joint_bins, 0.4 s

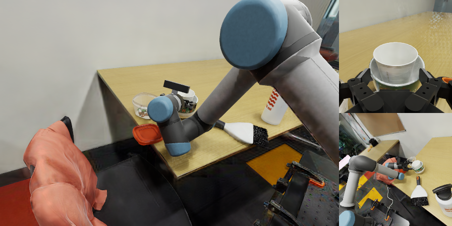R joints -185 -30 96 -206 -148 36, 679 -137 100, 32 -88 -34, -94 -34 0, 85. Camera 254 526 530, 49 -68 -54, -75 -64 13

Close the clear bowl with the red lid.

132 113 136 140 125 134 255
